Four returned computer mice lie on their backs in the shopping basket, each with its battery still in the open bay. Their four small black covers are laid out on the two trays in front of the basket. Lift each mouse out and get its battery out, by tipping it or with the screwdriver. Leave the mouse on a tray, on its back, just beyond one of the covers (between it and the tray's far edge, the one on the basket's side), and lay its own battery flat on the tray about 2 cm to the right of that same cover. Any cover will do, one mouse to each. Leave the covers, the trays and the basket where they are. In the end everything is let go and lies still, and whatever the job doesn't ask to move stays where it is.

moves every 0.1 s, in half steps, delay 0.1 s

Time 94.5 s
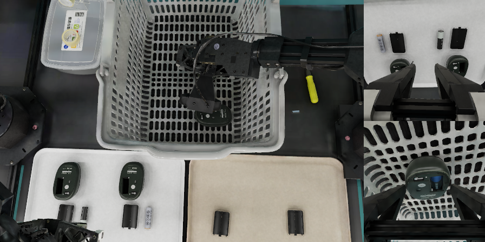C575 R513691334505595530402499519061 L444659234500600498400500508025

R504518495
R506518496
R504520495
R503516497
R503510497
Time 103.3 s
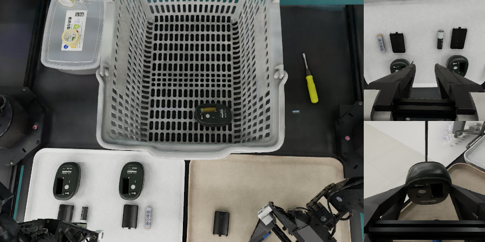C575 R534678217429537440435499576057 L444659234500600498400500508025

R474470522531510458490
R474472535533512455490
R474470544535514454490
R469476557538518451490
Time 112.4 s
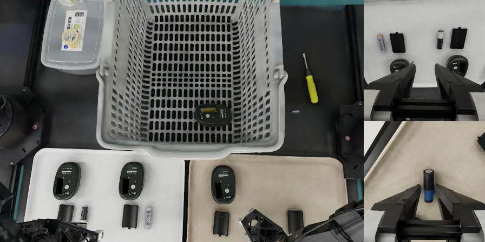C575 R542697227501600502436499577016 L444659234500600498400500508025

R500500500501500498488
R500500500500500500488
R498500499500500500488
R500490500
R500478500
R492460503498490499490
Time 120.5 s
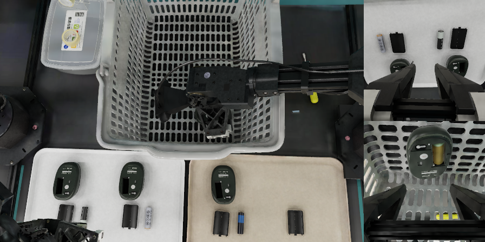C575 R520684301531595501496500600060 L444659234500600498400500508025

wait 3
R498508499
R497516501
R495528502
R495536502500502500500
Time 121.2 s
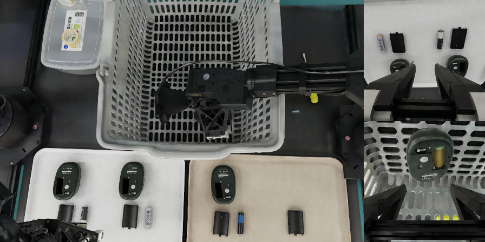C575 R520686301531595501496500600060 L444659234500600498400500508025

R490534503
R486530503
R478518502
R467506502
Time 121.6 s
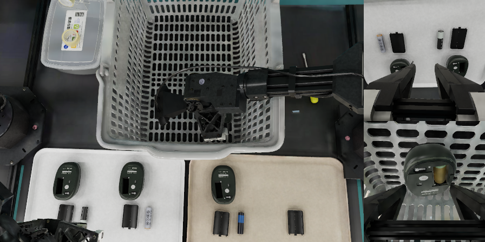C575 R518693301533594501497500600060 L444659234500600498400500508025

R467498502
R471496502
R480496501
R487494501
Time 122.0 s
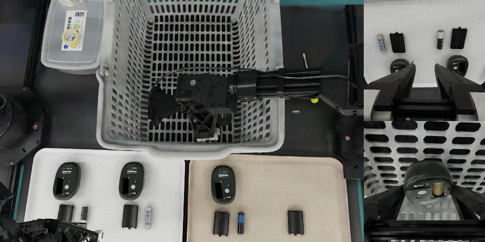C575 R515694301532595501497500600060 L444659234500600498400500508025

R489492500
R491492501
R491494501
R494494500
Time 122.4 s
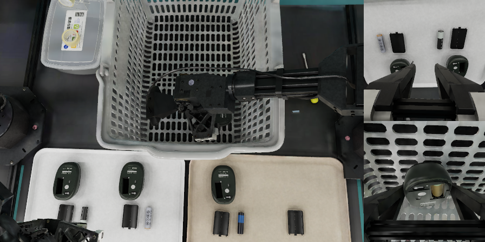C575 R514694301532595501497499600060 L444659234500600498400500508025

R496496499
hold
hold
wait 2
R501500503500500500460
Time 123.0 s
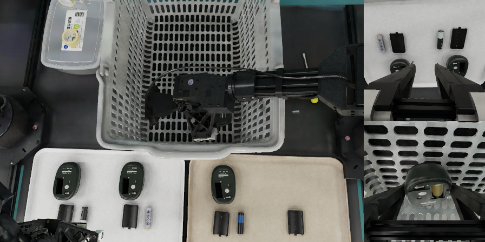C575 R513693301531595501497500600060 L444659234500600498400500508025

R499500502499500502460
R501500503500500500460
R501498503500500500460
R502500501500500500460
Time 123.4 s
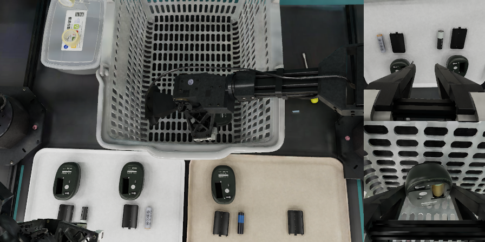C575 R513693301531595501497500600057 L444659234500600498400500508025

R502490501
R499480502
R499454502
R495428502500500504490
R491388507499500513490
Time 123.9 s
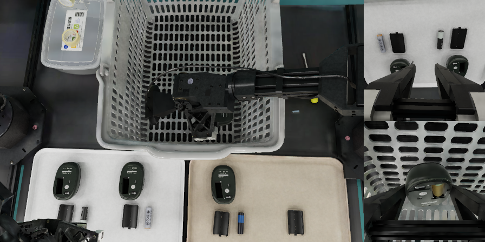C575 R514689301533594501497500600057 L444659234500600498400500508025

R492362510500500517490
R493338512500500523490
R496328516500502528490
R499322519499502530490
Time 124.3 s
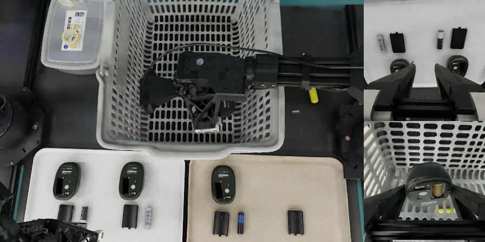C575 R512665302522597501497500600057 L444659234500600498400500508025

R497318518499502530490
R500326504501502530490
R502332490502502533490
R504356450503502537490
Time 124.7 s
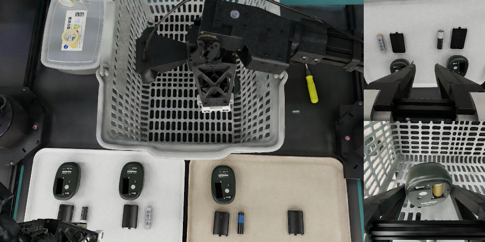C575 R511639303508600501498500600057 L444659234500600498400500508025

R505374414501504541490
R509406371498492544490
R512432348495480545490
R522468339495468541490
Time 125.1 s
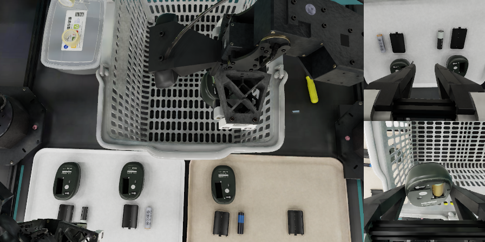C575 R513617284480598500496499600057 L444659234500600498400500508025

R528494339494460536490
R528526344494456532490
R528546350493458529490
R528574361492460525490
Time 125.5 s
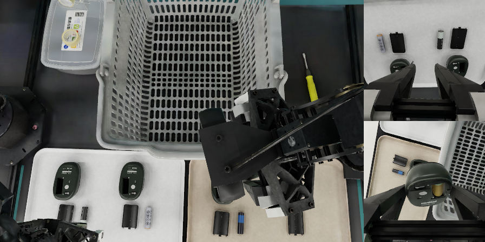C575 R518619255462592489470499596057 L444659234500600498400500508025

R530592368492462521490
R540604374491464518490
R551606380490464520490
R560606388488464519490
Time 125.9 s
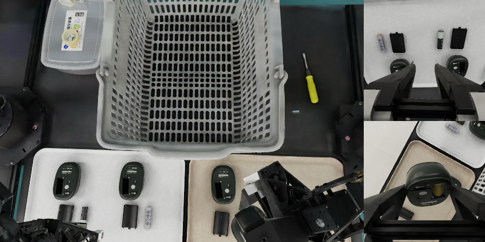C575 R524633235456587476452499587057 L444659234500600498400500508025

R564606401488466519490
R544606420486476518490
R525606435483482521490
R502610456481490522490
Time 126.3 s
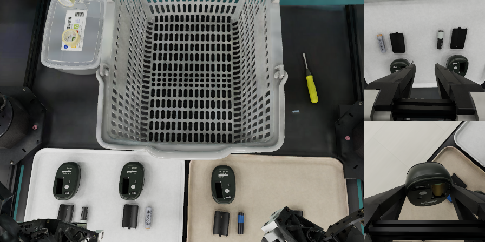C575 R535652217451577459435499576057 L444659234500600498400500508025

R488618470480496524490
R491614486477498525490
R499608497477500527490
R512594509476498529490
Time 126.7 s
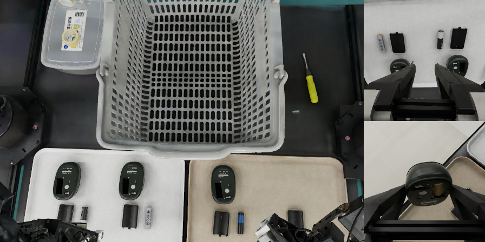C575 R534670213440561448434500575057 L444659234500600498400500508025

R521582519476500529490
R522560519476500529490
R518542515476500529490
R513528510476500529490
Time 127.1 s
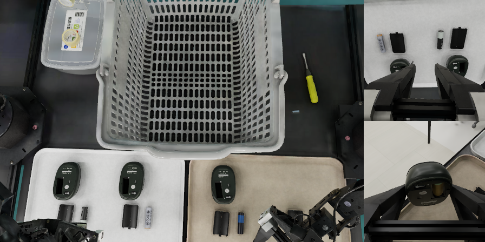C575 R536679216431539439434500575057 L444659234500600498400500508025

R509520505476500529490
R510516508477500525490
R515514510480498524490
R517512511487498516490
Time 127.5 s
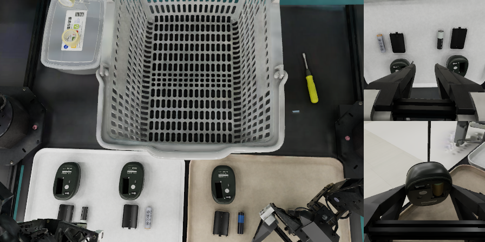C575 R537680216426516435434500575057 L444659234500600498400500508025

R517510511491500512490
R513512510
R512514509
R510514506
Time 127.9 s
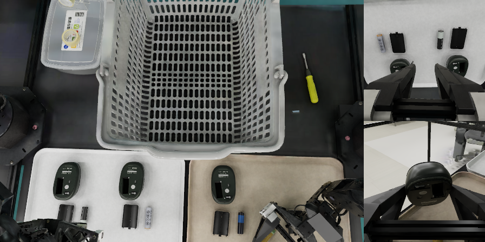C575 R537679217425508435434500575057 L444659234500600498400500508025

R510514506
R510514506
R511514504
R509510505
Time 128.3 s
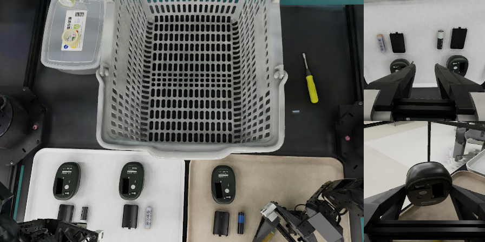C575 R538680217425509435434500575057 L444659234500600498400500508025

R506506502
R504504501
hold
hold
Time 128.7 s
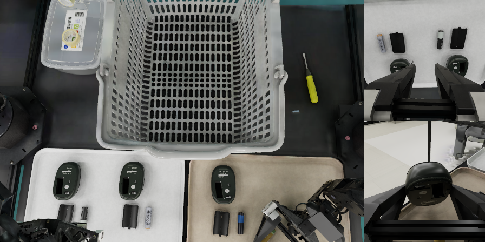C575 R539681217425510435434500575057 L444659234500600498400500508025

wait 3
R496496499503500497490
R495492496507500494490
R493474495511500487490
R492458493515498482490
R498456499521500474490
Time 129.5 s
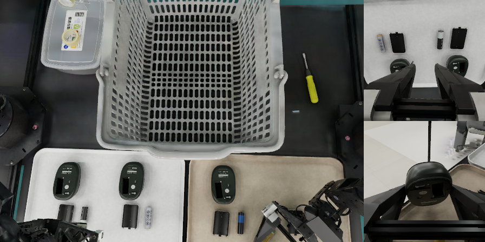C575 R538679216427521436434499575057 L444659234500600498400500508025

R502460505525500469490
R504468512529502464490
R502472516532502463490
R507474526533504459490
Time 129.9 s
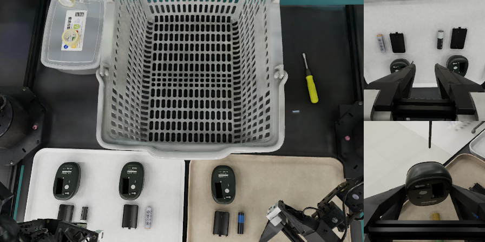C575 R540677218435549442433499574057 L444659234500600498400500508025

R511472539535506460490
R514480553539510455490
R519486561540512451490
R523490567542512448490
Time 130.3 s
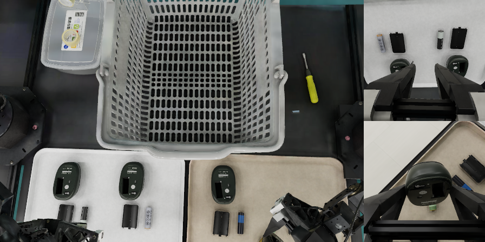C575 R545677227452578461436499577057 L444659234500600498400500508025

R529494569543512444490
R533490569544502446490
R537488566545494451490
R532496562543474461490
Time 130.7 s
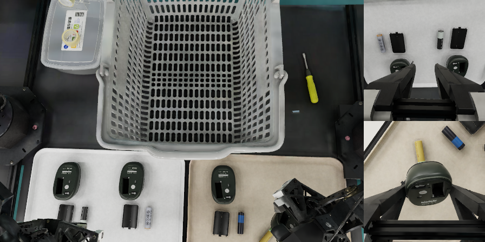C575 R553678239481597487436498577057 L444659234500600498400500508025

R527502553539456470490
R520508548536444480490
R517514545535438481490
R515516544533434483490
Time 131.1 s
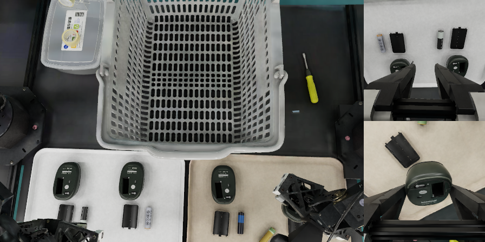C575 R559681249498600508414495550057 L444659234500600498400500508025

R516518543533432483490
R515524538530440484490
R516530536529448486490
R511536526521464491490
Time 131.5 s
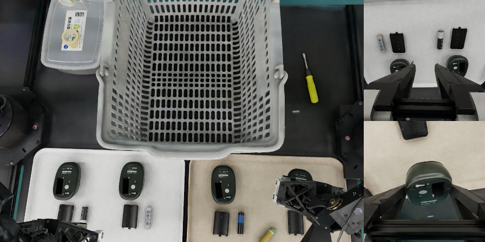C575 R563685256501597525401498513057 L444659234500600498400500508025

R507540516514478492490
R502536507508490497490
R500532504504496500490
R499522502
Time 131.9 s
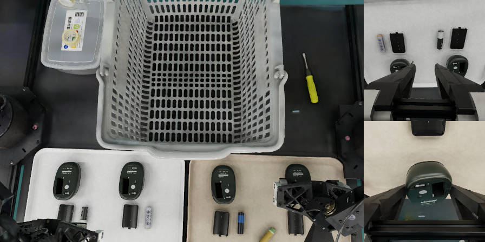C575 R564692258501595530400500503057 L444659234500600498400500508025

R497512501
R497506501
hold
hold
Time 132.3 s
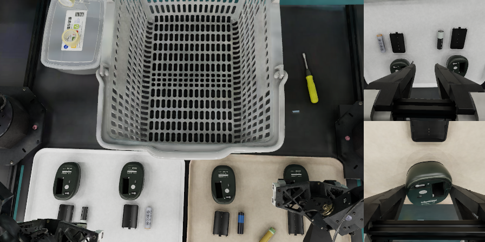C575 R564694258501595530400500502057 L444659234500600498400500508025

hold
hold
hold
hold
hold
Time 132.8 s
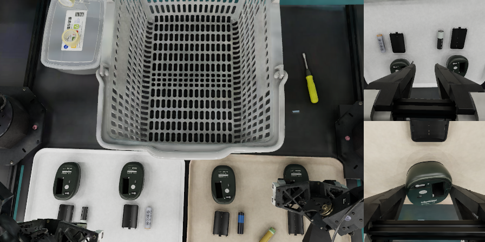C575 R564694258501595531400500503057 L444659234500600498400500508025

hold
hold
R498498499498500499514
R499498497498500499505
hold
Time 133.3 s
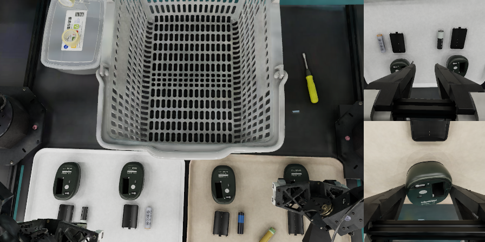C575 R564694258502595531400501503059 L444659234500600498400500508025

hold
hold
hold
R498490499
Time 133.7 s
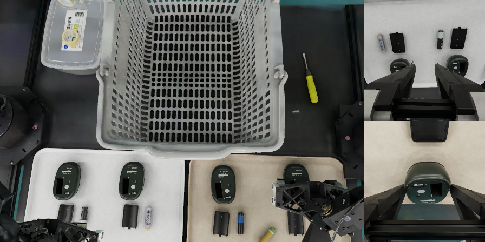C575 R564694258502595531400501503060 L444659234500600498400500508025

R498482499
R496460499
R494442498
R488438487495500502500
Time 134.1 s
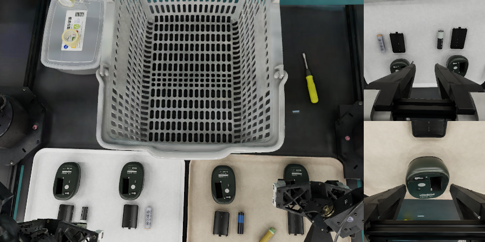C575 R564688258502595531400501502060 L444659234500600498400500508025

R484444475493500502500
R466464444481510504471
R450482418474518505472
R434504399467536507483
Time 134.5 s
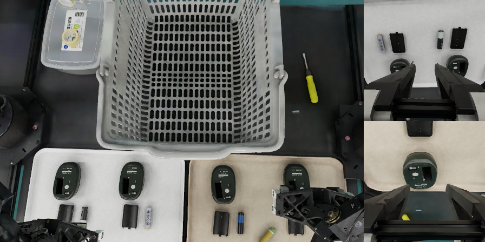C575 R558681249502597523400500506035 L444659234500600498400500508025

R425516389465552508500
R434518410470548506500
R450514431477538504500
R469506464486522503500
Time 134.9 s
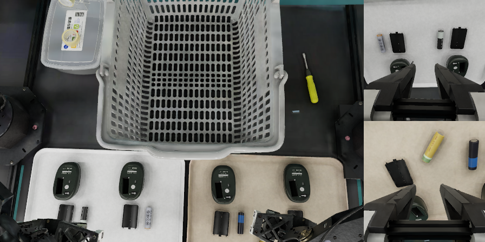C575 R548684232502600505405500532032 L444659234500600498400500508025

R482500485493510502500
R491498496497506501500
R494498500
R494498500
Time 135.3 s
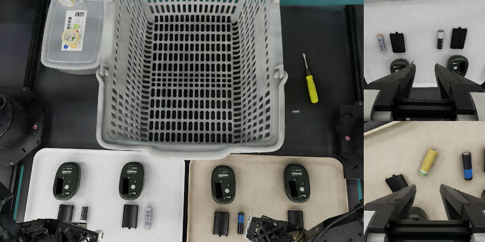C575 R546685230502600503406501535032 L444659234500600498400500508025

R493498502
R496498500
hold
hold
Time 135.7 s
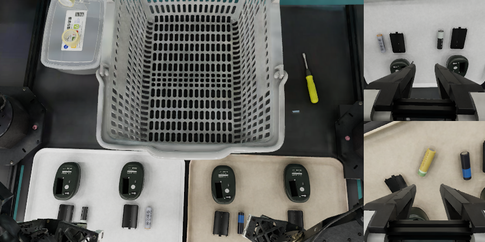C575 R546684230501600502407500536032 L444659234500600498400500508025

hold
hold
R499506497499512502500
R498512493500524500500
R500524489500544500500
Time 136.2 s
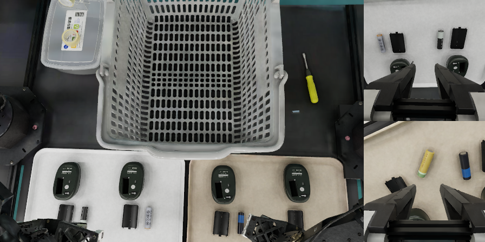C575 R545685230501600502410500544032 L444659234500600498400500508025

R500534483500556500500
R501538486500542500500
R504538489500524500500
R507538492500508500500
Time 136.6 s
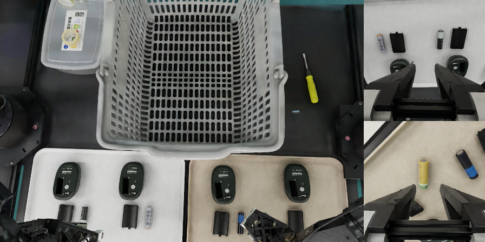C575 R543691228501600501427500568032 L444659234500600498400500508025

R510538495
R513532499
R513524501
R513516501
